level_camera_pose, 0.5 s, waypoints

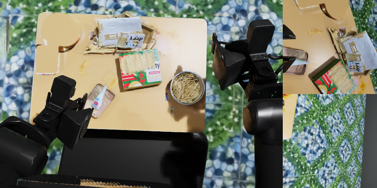R 254 791 258, -10 58 81, 99 1 11, 105. L -198 875 79, 20 84 51, 91 3 -41, 32. Camera 1012, 0 100 10, 100 0 0
R563698314490558581599501511105 L450719270520584551591503459032

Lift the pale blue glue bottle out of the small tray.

R572698314491558581599500511105 L458729270518593533586502448031
